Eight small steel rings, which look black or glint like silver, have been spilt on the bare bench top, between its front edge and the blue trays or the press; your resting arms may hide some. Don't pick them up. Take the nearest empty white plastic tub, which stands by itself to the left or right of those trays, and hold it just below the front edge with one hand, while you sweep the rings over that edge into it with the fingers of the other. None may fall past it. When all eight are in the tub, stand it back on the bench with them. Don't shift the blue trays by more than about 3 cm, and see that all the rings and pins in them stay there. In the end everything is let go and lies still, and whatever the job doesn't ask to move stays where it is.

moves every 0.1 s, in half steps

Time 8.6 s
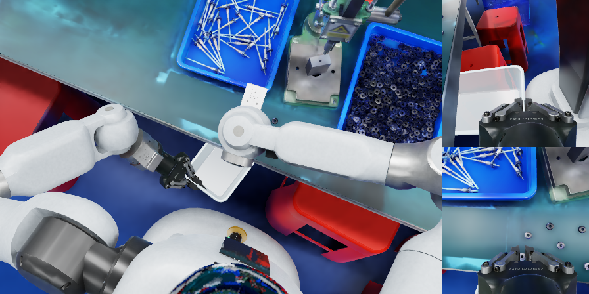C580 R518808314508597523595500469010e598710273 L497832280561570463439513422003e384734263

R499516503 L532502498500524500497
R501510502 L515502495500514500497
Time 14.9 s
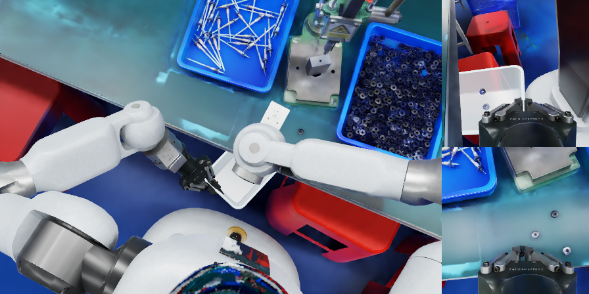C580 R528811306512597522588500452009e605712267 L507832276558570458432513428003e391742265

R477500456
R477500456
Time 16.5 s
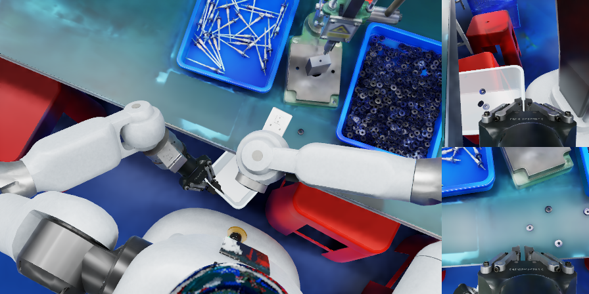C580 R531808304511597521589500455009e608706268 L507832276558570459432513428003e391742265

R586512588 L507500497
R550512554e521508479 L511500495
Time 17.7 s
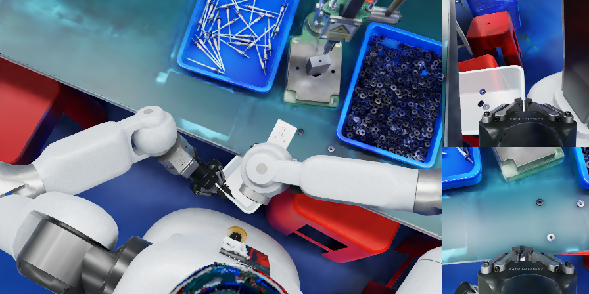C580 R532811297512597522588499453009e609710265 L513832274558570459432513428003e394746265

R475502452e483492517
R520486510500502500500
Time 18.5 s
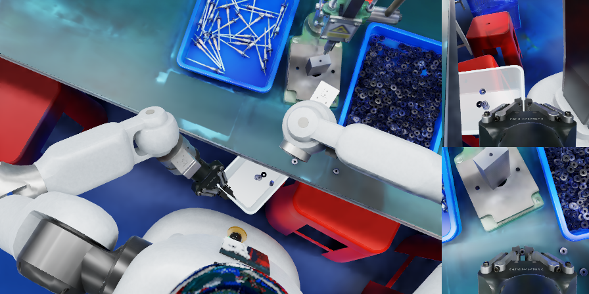C580 R553808317514597520584499446009e617703259 L514832273558570459432513428003e395746264

R517522517 L511498495
R488516484 L511500495
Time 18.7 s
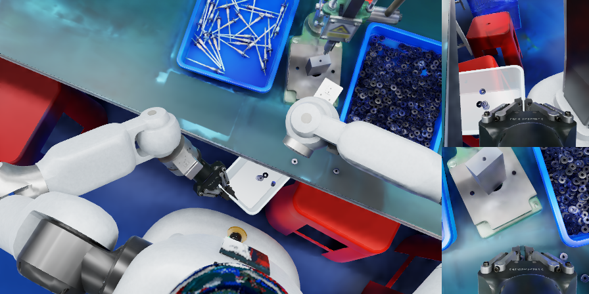C580 R553810317514597520584499445009e617705259 L515832273558570458432513428003e396747264

R480506472 L511500495
R474504459 L511500495
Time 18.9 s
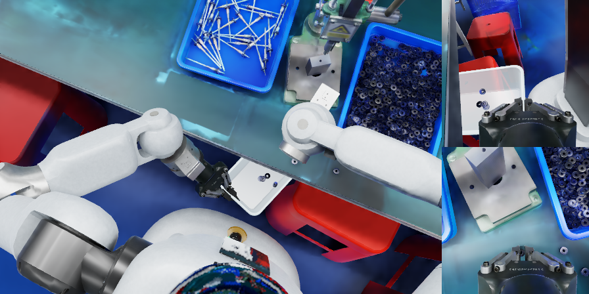C580 R552810314514597520584499445009e617706259 L516832272558570459432513428003e396748264

R471504458 L511500495
R471502456 L512498497
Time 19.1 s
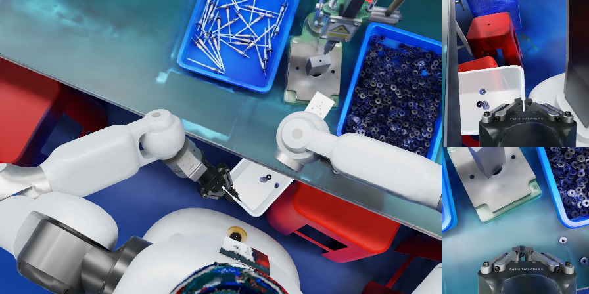C580 R549811310514597520583499445009e617706259 L518832272558570458432513428003e397748264

R471502456 L512498497
R471502458 L509498496
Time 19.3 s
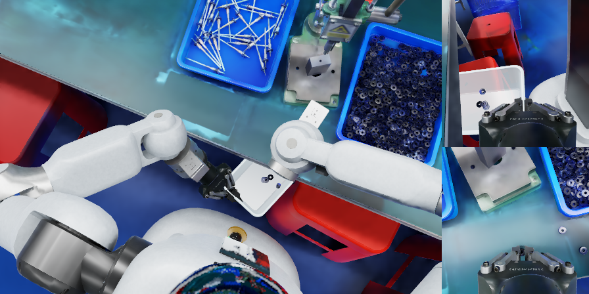C580 R546811306514597520584499445009e616707259 L519832272558570459432513428003e398749264

R471502456 L509498496
R471502456 L507500497
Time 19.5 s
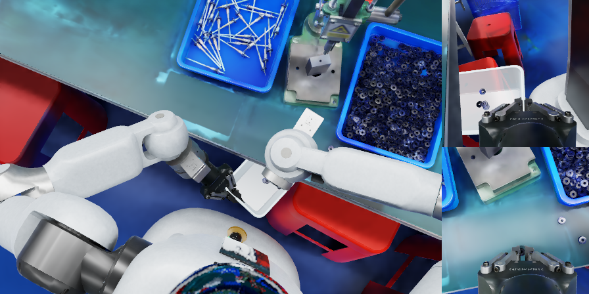C580 R544811302514597520583499445009e616708259 L519832271558570458432513428003e398749264

R471502456e491494513 L505498497
R471502456e488490517
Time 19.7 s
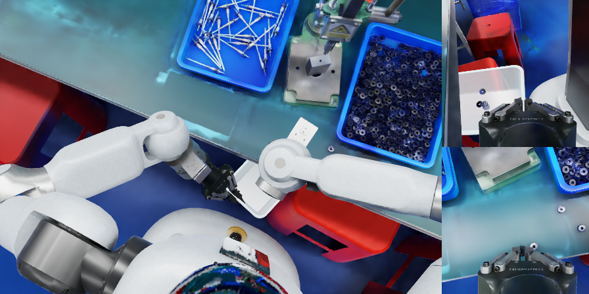C580 R541811297514597520583499445009e614708261 L520832271558570458432513428003e398749264

R472500460
R474500459
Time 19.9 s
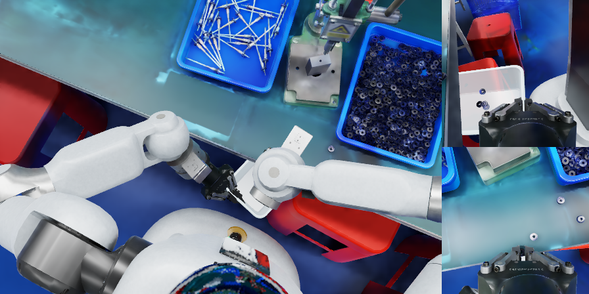C580 R539811294514597520584499445009e613708262 L520832271558570458432513428003e398749264

R471502458
R509488496501488502500 L502500499
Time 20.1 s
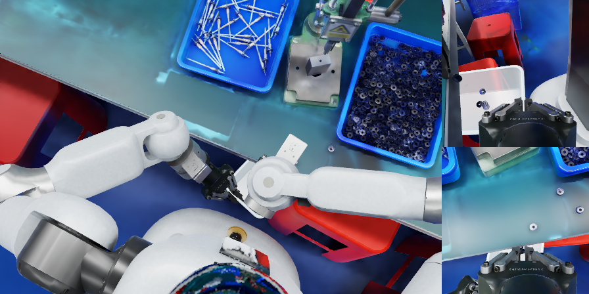C580 R537810290513597520585499447009e613707262 L520832271558570458432513428003e398749264

R547474535501478502500e544442475
R574482558502480499500e547438469 L507500497
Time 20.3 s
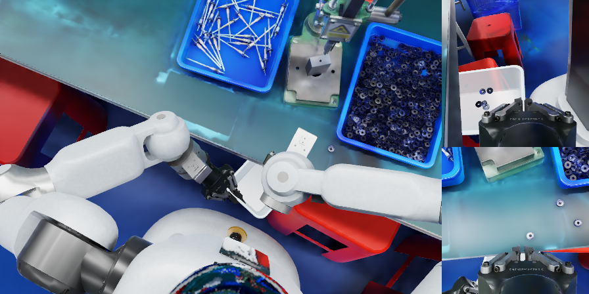C580 R542808294511597521589500455009e617702259 L520832271558570459432513428003e399750264

R570500555501480497500 L514500496
R546516532501490497500 L520500491
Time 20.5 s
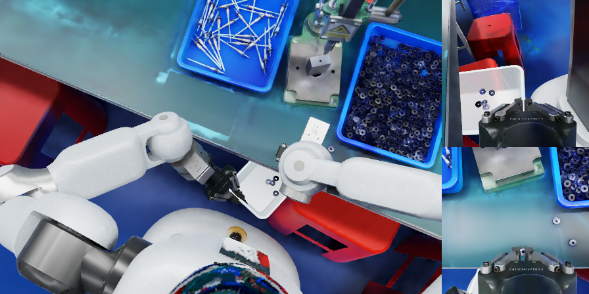C580 R548809299510597522592499461009e620699257 L522832270558570459432513428003e400751264

R518520514 L522500490
R494514487 L522500490
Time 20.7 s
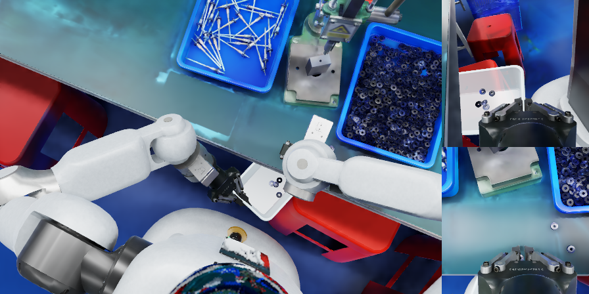C580 R549810300510597523592499461009e621699256 L524832269558570459432513428003e401752264

R487508473 L523500492
R483502464 L519500493
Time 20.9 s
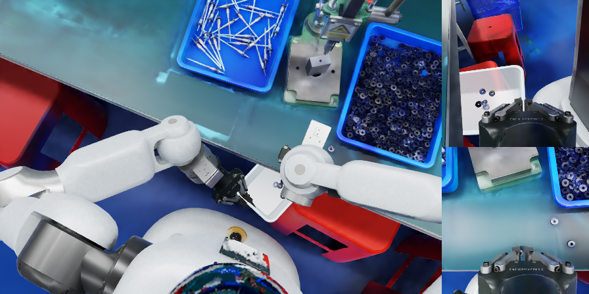C580 R548811297511597523592499461009e621700256 L526832268558570459432513428003e402753263

R484502461 L514500493
R482502462 L507502497
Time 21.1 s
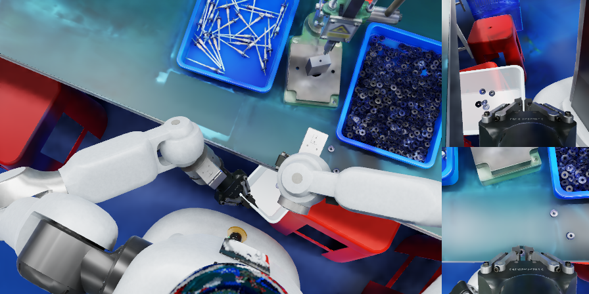C580 R547811293511597523592499461009e620701256 L528832268558570459432513428003e403754263

R482502462 L503502496
R482502462
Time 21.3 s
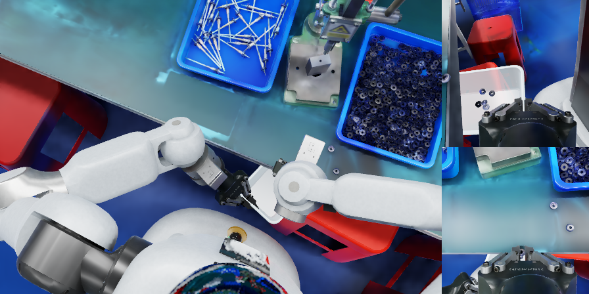C580 R545811290511597523592499461009e620701257 L528832268558570458432513428003e404754263

R483502464
R491476482
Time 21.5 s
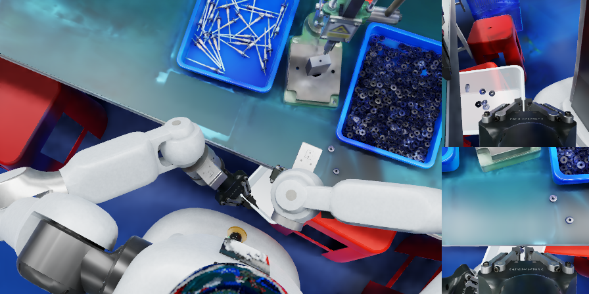C580 R544810286511597522592499461009e620702257 L528832268558570458432513428003e404754263

R499450503
R502460514e505466502
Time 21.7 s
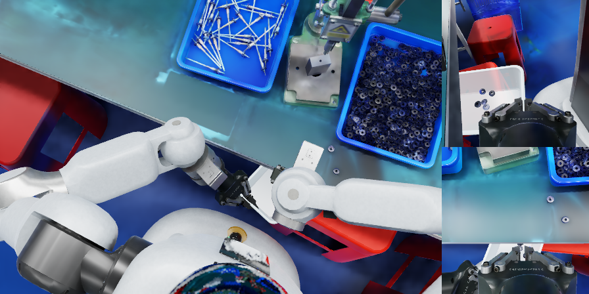C580 R544805287510597522592499461009e621699257 L528832268558570458432513428003e404754263

R500486509e500482504
hold
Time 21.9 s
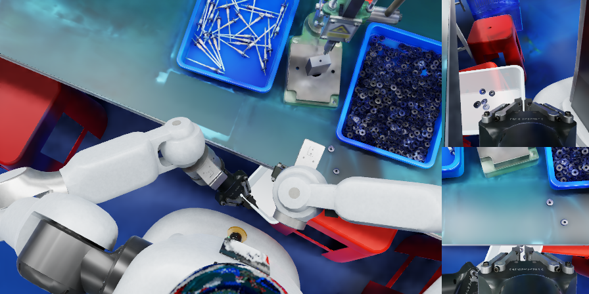C580 R544805287510597522592499461009e621697257 L528832268558570458432513428003e404754263

hold
hold
R536510530508500498500
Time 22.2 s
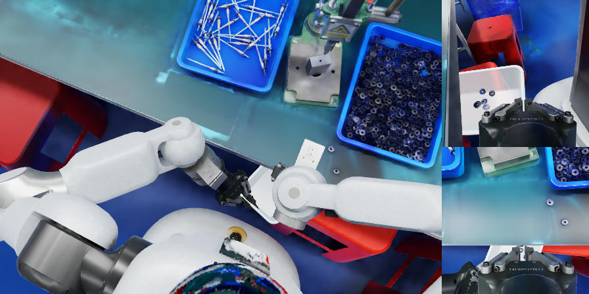C580 R545805288510597524592500462009e621697256 L528832268558570458432513428003e404754263

R574518558515500495500 L502500499
R598516567517502490500 L505500497
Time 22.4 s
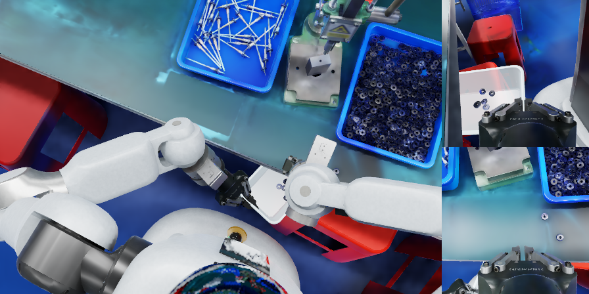C580 R553807295512595530592500462009e624695253 L528832267558570458432513428003e404754263

R593510567517502490500 L510500498
R587508563516502492500e531504452 L515500495
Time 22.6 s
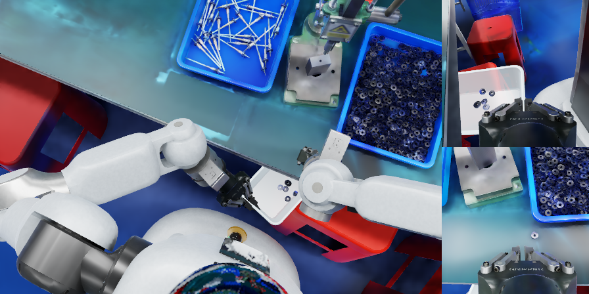C580 R561807302515592536593500462009e627694249 L529832267558570458432513428003e405755263

R586510561516502492500e530512451 L520500495
R550520532507504497500 L524498491
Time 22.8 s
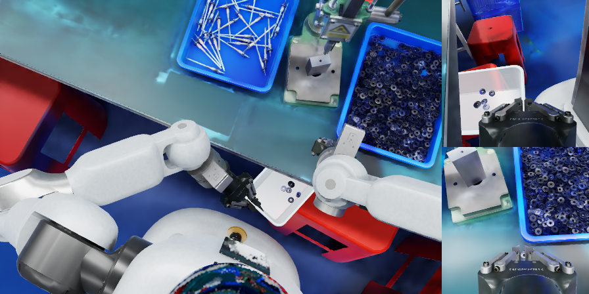C580 R569808307517590540592500461009e629695245 L531832266558570459432513428003e406756263

R519524507 L526498490
R497516484 L528498489
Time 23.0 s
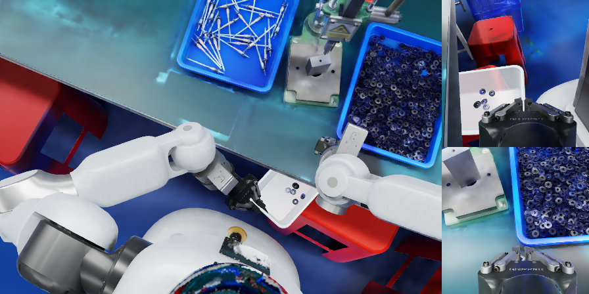C580 R570810308518590540592500461009e629696245 L534832265558570459432513428003e408757263

R487508468 L528500489
R481504454495498503500 L529500491
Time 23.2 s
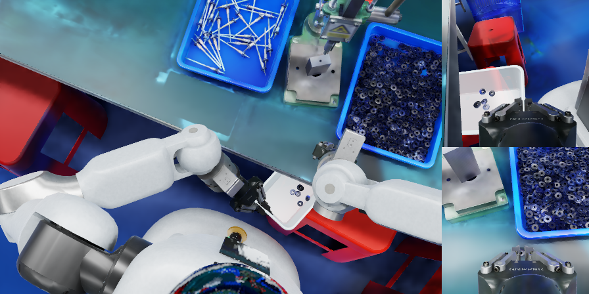C580 R569811304517590540592500461009e629697244 L537832264558570459432513428003e410759262

R479502450491498504500 L526500490
R481502449489500505500e509514481 L524498491
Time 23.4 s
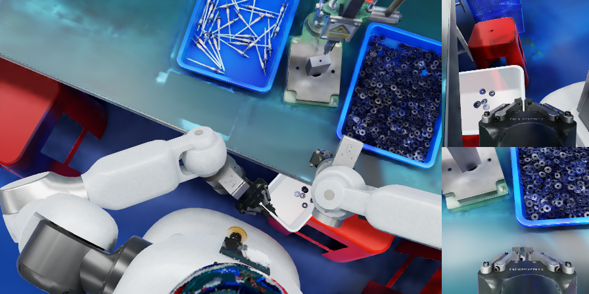C580 R567811299516591537592500461009e630698243 L540832263558570459432513428003e412760262

R481502449489500505500e508518479 L521498492
R479502450489500505500 L517498494
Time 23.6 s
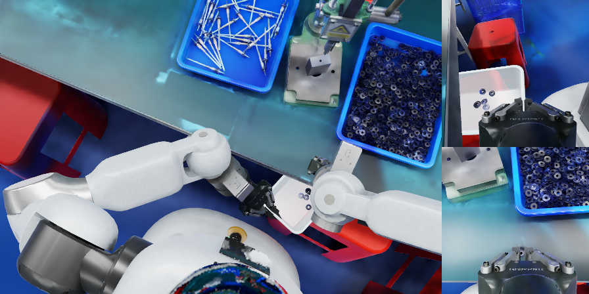C580 R565811294514593534592500461009e631699241 L542832262558570459432513428003e414761262

R479500450488500503500 L512500497
R479500450488500503500 L508500498
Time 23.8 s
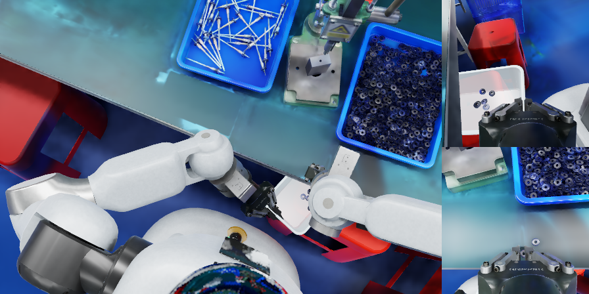C580 R563811289513595530592499461009e631699241 L543832261558570458432513428003e415761262

R478500453489500505500
R480500452489500505500
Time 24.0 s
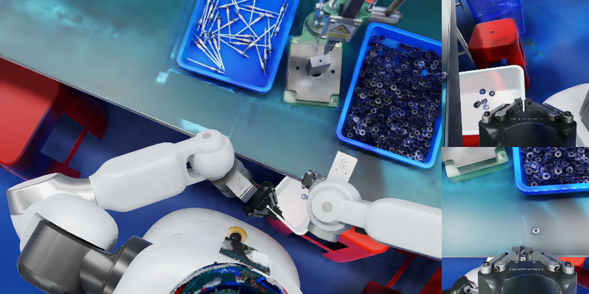C580 R561811285512596526592499461009e631699240 L543832261558570458432513428003e415761262

R480500452489500505500
R517488503493500503500e513494472
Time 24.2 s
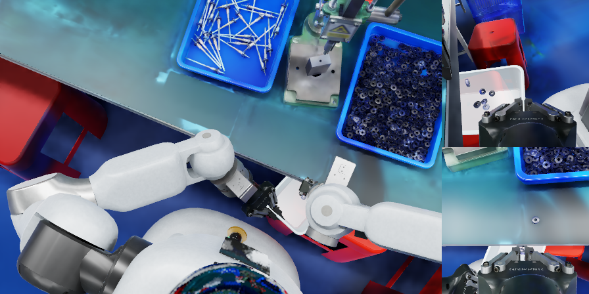C580 R559811281510597522592499461009e632699239 L543832261558570458432513428003e415761262

R554474554e522478461
R575482584 L505500497
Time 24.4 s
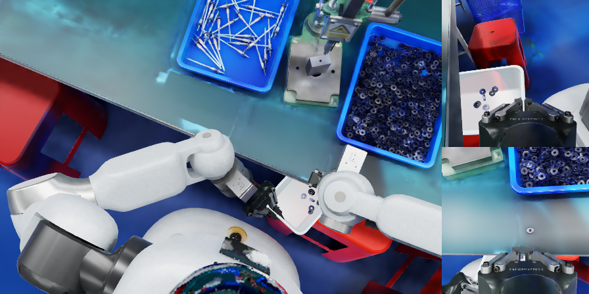C580 R565808287509597521592500462009e634697235 L543832261558570459432513428003e415761262

R572498583 L511500495
R546514547 L516500492
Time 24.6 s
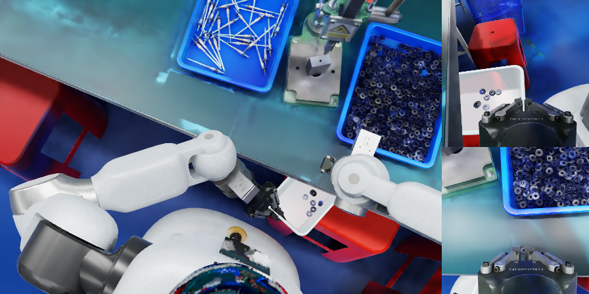C580 R571809294509597522592500461009e635696234 L545832261558570458432513428003e416762262

R520518519e501518493 L517500494
R495516485e502522486 L519500493
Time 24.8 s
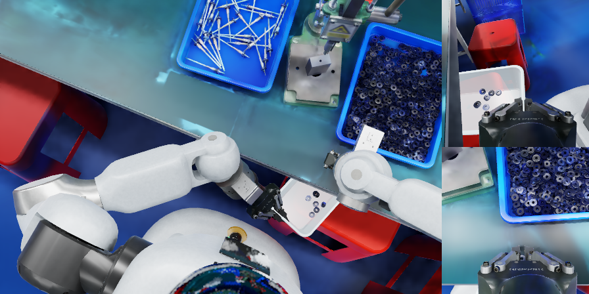C580 R572810295510597522592499461009e635697233 L547832260558570459432513428003e418763262

R488508466 L519500493
R482502458 L516500492
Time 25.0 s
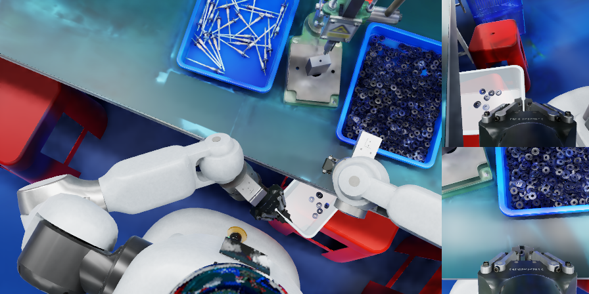C580 R571811291510597522592499460009e635698232 L548832259558570458432513428003e419763262

R480502452 L513500494
R481502449 L507500497
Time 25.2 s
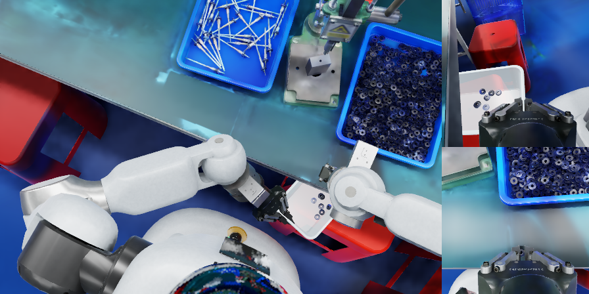C580 R569811287510597522592499461009e635699231 L549832259558570458432513428003e420764262

R481502449
R481502449
